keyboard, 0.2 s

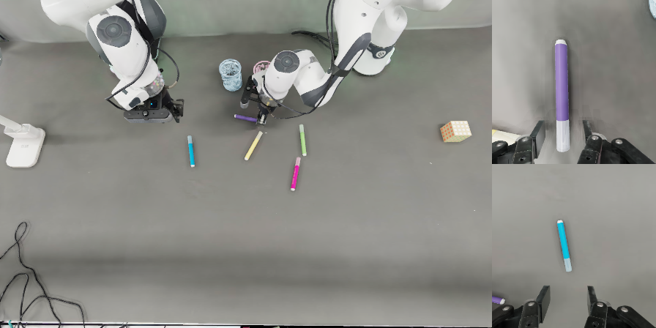R -278 733 424, 0 100 0, -100 0 0, 44. L 23 920 524, -20 98 5, 25 1 97, 44. Camera 942, -4 94 34, 100 4 0

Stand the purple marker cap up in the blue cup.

-
